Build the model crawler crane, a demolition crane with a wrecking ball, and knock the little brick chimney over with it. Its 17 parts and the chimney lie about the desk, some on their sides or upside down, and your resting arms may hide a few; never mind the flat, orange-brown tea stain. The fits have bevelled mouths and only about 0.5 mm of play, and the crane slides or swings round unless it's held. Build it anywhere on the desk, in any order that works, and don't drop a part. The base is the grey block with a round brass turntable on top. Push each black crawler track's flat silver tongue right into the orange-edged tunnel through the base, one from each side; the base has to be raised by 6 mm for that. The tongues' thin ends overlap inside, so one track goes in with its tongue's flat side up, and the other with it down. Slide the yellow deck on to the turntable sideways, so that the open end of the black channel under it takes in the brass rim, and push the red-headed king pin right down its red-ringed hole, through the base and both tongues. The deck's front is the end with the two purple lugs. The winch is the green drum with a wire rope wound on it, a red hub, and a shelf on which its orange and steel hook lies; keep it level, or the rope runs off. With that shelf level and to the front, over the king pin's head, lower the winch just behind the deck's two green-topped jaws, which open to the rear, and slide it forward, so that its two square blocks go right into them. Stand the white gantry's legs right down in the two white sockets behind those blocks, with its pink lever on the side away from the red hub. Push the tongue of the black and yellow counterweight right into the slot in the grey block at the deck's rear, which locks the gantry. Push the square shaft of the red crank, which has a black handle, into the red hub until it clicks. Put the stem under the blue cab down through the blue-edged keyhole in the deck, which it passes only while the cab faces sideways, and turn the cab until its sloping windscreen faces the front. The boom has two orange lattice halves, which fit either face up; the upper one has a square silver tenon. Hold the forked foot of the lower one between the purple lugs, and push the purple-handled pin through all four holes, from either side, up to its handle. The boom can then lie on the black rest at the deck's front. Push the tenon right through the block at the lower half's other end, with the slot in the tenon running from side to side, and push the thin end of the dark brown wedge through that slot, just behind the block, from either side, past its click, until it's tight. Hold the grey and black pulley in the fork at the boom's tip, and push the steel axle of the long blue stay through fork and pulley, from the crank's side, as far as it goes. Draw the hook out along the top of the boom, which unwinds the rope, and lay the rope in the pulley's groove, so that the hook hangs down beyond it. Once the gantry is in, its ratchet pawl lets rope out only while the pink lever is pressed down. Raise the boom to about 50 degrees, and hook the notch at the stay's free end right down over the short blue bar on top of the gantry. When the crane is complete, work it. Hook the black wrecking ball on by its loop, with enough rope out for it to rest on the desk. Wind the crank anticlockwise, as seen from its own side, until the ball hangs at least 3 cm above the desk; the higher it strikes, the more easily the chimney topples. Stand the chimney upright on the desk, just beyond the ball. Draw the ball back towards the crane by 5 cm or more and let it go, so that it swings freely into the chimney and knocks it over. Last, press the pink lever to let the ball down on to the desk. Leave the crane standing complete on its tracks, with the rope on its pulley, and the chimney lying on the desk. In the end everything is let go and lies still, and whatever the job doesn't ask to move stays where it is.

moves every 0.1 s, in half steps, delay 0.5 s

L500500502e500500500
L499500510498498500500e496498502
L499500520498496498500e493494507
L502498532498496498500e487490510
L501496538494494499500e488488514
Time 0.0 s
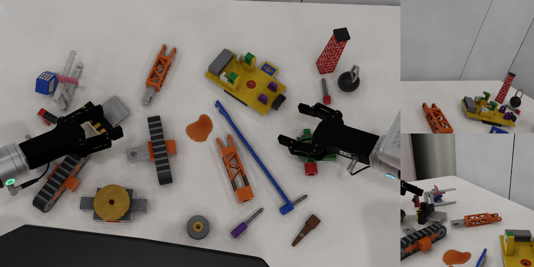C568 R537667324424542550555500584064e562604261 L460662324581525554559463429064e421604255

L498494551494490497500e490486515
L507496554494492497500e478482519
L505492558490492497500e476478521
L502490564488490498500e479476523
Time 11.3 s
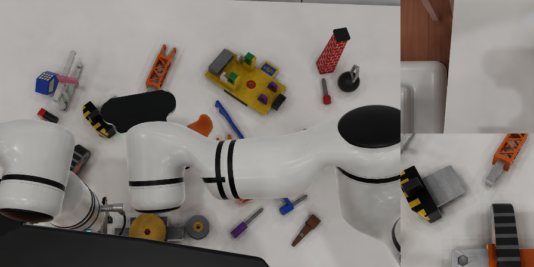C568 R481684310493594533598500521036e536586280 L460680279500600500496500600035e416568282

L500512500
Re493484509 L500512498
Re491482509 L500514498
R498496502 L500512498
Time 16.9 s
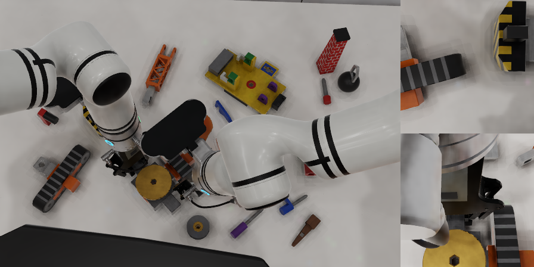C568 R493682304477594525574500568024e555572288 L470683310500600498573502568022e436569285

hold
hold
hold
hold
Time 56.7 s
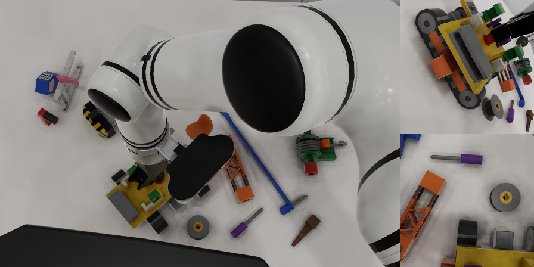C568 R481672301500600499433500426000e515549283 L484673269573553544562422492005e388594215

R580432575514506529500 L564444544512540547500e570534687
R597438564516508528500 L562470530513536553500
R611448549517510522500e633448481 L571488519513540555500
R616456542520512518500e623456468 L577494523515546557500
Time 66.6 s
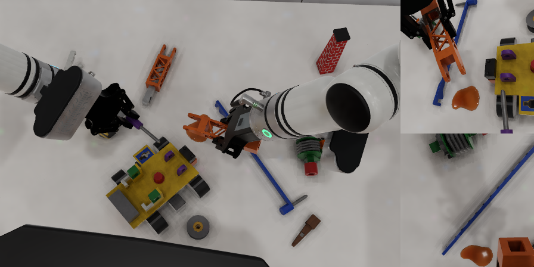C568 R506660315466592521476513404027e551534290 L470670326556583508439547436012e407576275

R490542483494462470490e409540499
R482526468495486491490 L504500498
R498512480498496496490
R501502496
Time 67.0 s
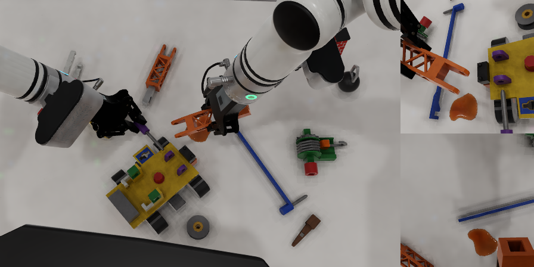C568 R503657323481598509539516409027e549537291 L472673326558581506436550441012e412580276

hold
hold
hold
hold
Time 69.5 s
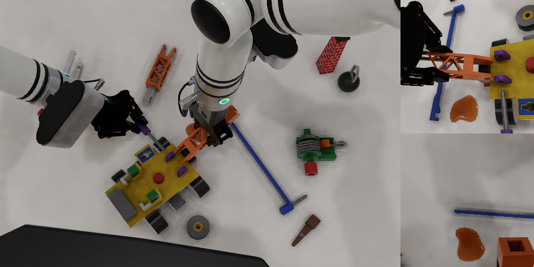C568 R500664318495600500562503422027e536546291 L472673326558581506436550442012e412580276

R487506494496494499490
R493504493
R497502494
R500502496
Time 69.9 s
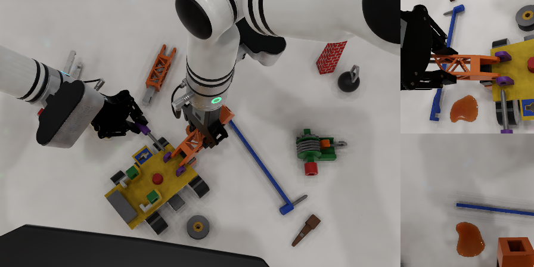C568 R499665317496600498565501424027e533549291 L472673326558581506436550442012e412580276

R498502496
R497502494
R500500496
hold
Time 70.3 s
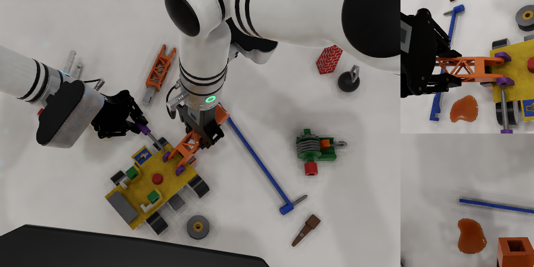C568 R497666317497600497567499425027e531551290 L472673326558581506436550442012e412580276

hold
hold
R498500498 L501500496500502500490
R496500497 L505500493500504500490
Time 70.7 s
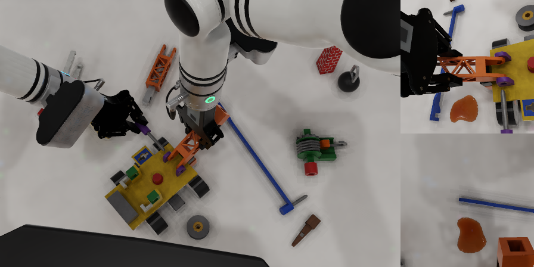C568 R497666316497600496567499426027e531551290 L472673326558581506436550442012e412580276

R496500499 L509498489
L511498489
L505500491
L505500491
L509500489
L509500489
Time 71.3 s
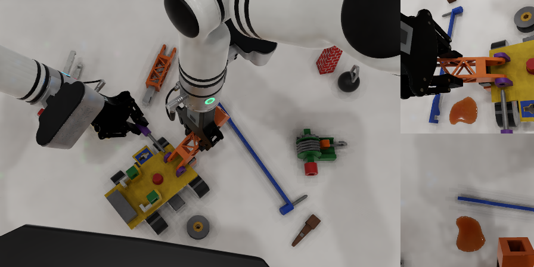C568 R497666316497600496567499425027e531551290 L473672324558581504435550443012e412580276

L509498489
L509498489
L509498489
L511498489
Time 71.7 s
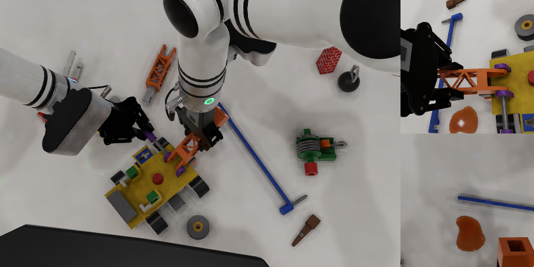C568 R497666316497600496567499425027e531551290 L475673322558581504435550443012e410580275

L511498489
L511498489
L509498489
L509498491
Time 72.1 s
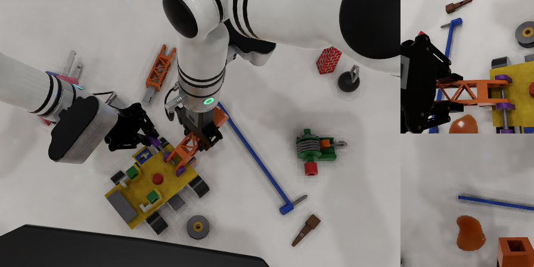C568 R497666316497600496567499426027e531551290 L478673319558581504435550443012e408579274

R498500500 L505498495
R498500502 L504498498
L505498495
R498500502 L507498491
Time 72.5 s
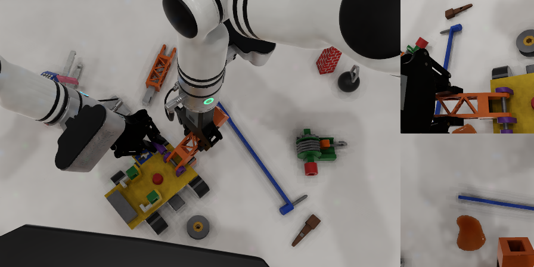C568 R497666316497600496567499426027e531551290 L480673316558581504435550443012e407579274

R496500502 L509498489
R495500505 L510498487
R495498505 L514498484
R495498505 L512498484
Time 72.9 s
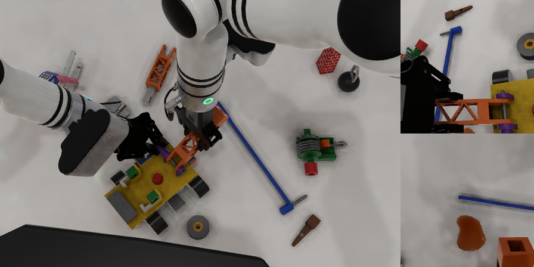C568 R497666316497600496567499426027e530551290 L481673315558581505435550443012e406579274

R495500505 L512498486
R495500505 L510498487
R495500505 L510498487
R495498505 L510498487
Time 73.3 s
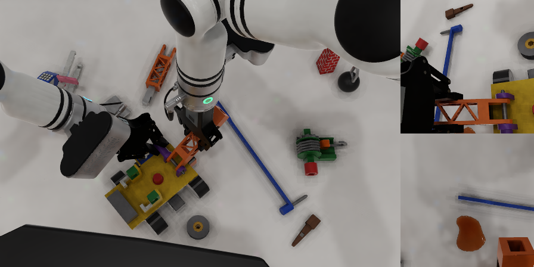C568 R497666316498600495567498426027e530552290 L481673315557582506435550443012e406579273

R495498505 L510498487
R495500505 L510498487
R495500505 L510498487
R497502504499502504490 L505500493498502500514
R500504502495500507490 L500500500500500500509
R502506502493500509490 L492486499500500500506
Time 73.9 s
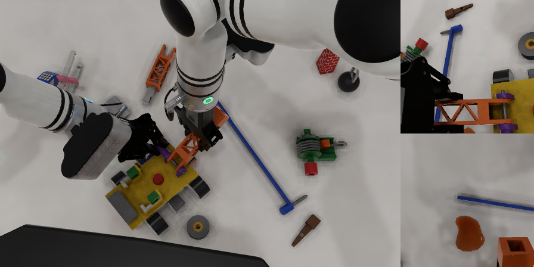C568 R497666316498600495567498426027e530552290 L481673315557582506435550443012e405578273

R508506497491502507490 L480472501
R507506495491502507490 L456468505501494510500
R508506497491500507490 L441468509502490520500
R505506495494500503514 L433480525508488533505
R505504493498502498512 L432494535509484541505
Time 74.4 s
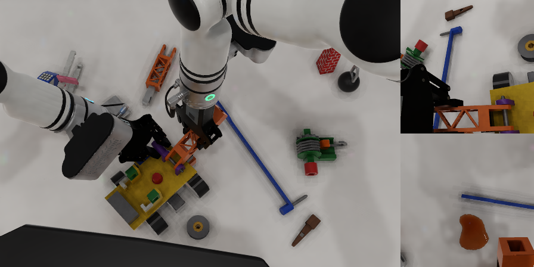C568 R496666317493600493568499426027e532554291 L481672315557582506435550443021e404577274

R506484497498500498509 L437496540511484543500
R510466501 L442494539512484545500e572420545
R527438507500506498500 L444496535514486545500e586434540
R543418505500512496500 L456492538513488541500
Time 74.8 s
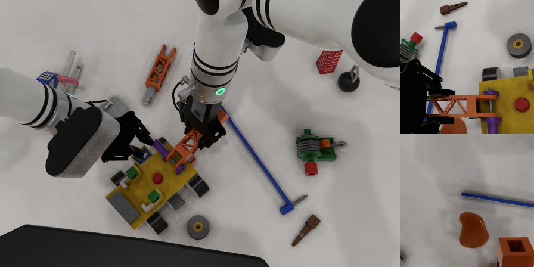C568 R497667317488599489567499426029e534557291 L470668314544589509434539436022e403567276

R586438513503524492516 L453500528511486543500
R621470513505534489516 L445504525512482545500
R634500507505540489510e568448494 L446506523511484543500
R632516510505540489500e555464491 L446508521511484543500
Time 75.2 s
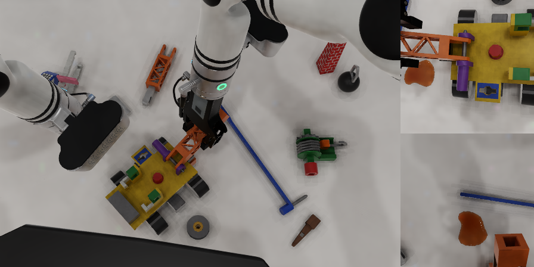C568 R498661316489599487566498425037e538552291 L455669321511598519435521427025e413554284

R620524505503540492500 L444510519513482543500e598550492
R621532503505540491500 L448512517513482543500e596568480
R623546499503538492500 L481508506507490523500
R619554499503536494500 L505510491501498506500
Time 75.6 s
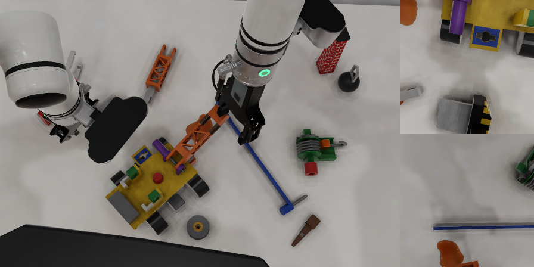C568 R519655318493599492547496412053e550540292 L442670327477594525442508419025e431553287

R604576497503532494500 L503502496
R590592493501528494500e520568501
R547562488500514498500e504546503
R508522487
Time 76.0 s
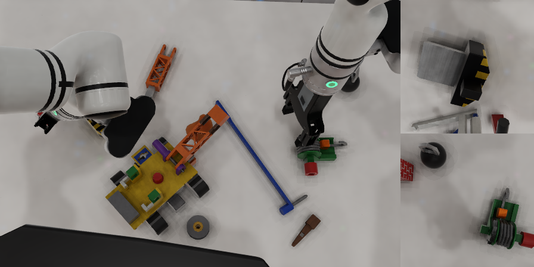C568 R539660319496600497524498403053e559538290 L431670331451582529450501413025e444561286

R497502494
R503502494
R503502494
R503502494
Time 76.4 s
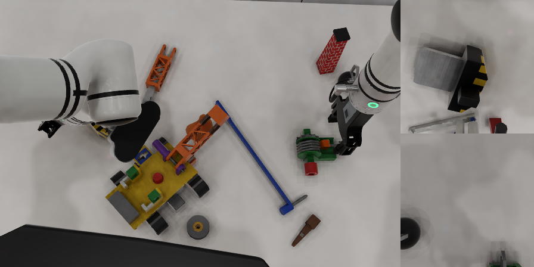C568 R560676320500600501503501400053e566547290 L432671330450582529451500413025e447563285

R503500494
R503500496
hold
hold
hold
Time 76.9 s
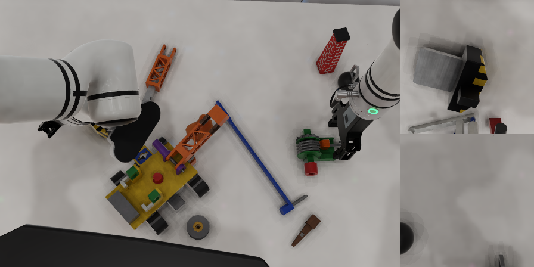C568 R559676320499600501503501400053e566548290 L432671330450582529451500413025e447563285

R500516500 L494516503
R500528500 L491528505
R498534496 L494532501
R496528499 L498528498
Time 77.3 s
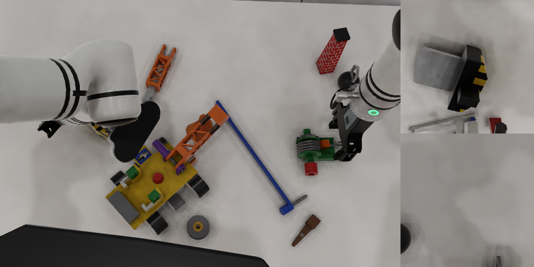C568 R559676319500600500503500400053e566549290 L432671330450582529451500413025e447564285

R496522497 L498524500
R494516497 L498518500
R494512499 L500516498
R496512500 L500514500
R496514499 L500514500
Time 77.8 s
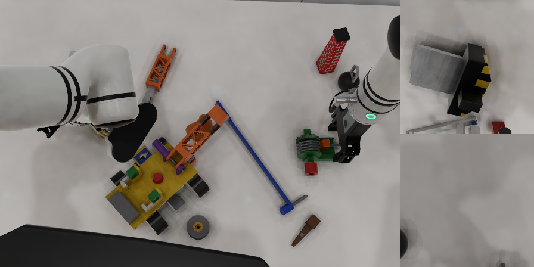C568 R560681320500600500503500400053e565553290 L430676331450581529451500413025e447567284

R496514497 L498514498
R496512497 L500514498
R496508499500502500477 L500510498498502500481
R496504499500502500477 L502506498498502498481
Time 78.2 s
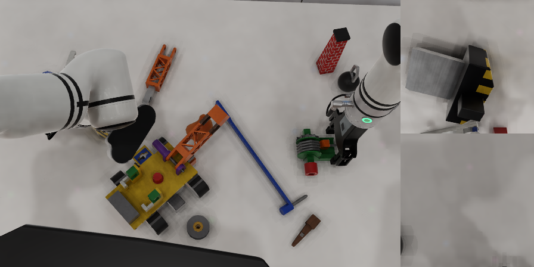C568 R560684320500600500503500400053e565556290 L429678332449581529451500413025e447570283

R496502500500500500486 L502504498500500498490
R496500500500500500490 L502504498500500500494
R496500500500500500490 L502504498500500500494
R496500500500500500490 L504504498500500500494
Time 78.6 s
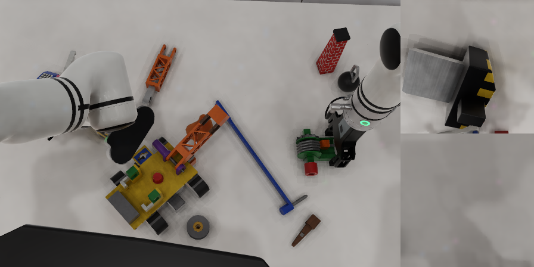C568 R560686319500600500502500400045e565558290 L428680332449581529450500413018e447572282

L504504498
L502504498
L502504498
L502502498
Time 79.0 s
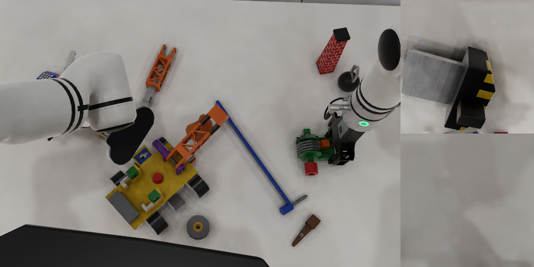C568 R559686319500600500502500400041e564558290 L428680332450581529450500413013e447573282

L502502498
L502504498
L502502498
L502502498
R498476498 L504482498498502496490
R494452499500498500490 L505460495496504497490
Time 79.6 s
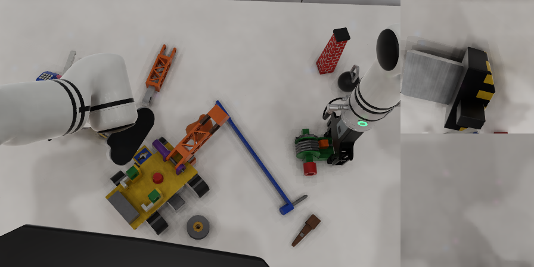C568 R559686319500600500502500400041e564557290 L428680332449581529450500413013e447572282

R453436498502486500490 L512446499486524488490
R414434493502474500490 L518446498477542477490
R381440485502468502490 L518442498476550471490
R385448486502468500490 L516440500480552470490
R378454479500464500490 L517442492484554470490e399418484
R376458477500464500490e402460488 L519444490488556467490e400434472
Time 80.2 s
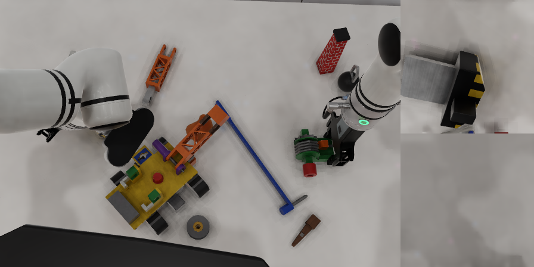C568 R556679317501600499505499400041e561550291 L431676329456586527442496418013e440563285

R376464473500464500490e399466482 L525438487498562468490
R376466473502466500490 L524436485504564469490
R375470471500466500490 L524432479517574476490
R378472473500466500490 L524428479528576478490
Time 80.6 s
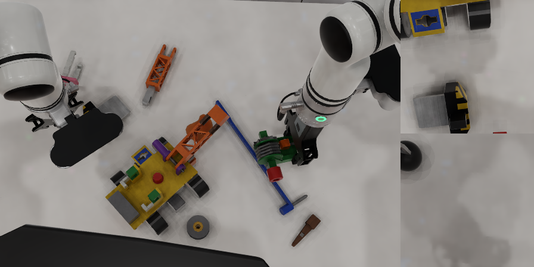C568 R532668313500600499527499404041e547539291 L438666326487596523413500451013e421546285

R377480471500464500490 L525428473539580487490
R379486469500464498490 L523432477545574492490
R414504476500474498490e434528470 L527434474553576503490
R447520482500484498490 L528434478557572505490e478458456
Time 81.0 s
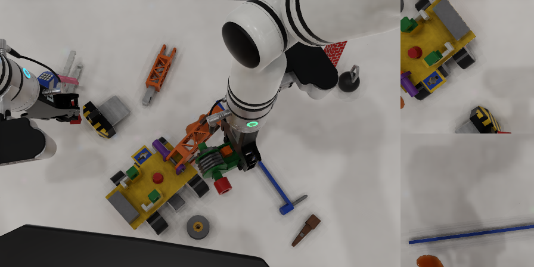C568 R506661308500600500549500413041e529534287 L447653322521595523402520505013e402537277

R480518488500494498490 L516460486535544504490
R491506493 L503480506510508501490
L499496504
hold
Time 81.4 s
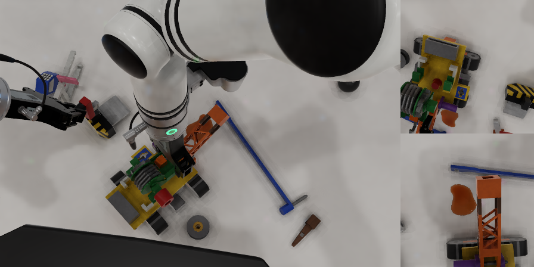C568 R483658303499600500567501426041e516537282 L454639316543584533425512565013e388533265

hold
hold
hold
hold
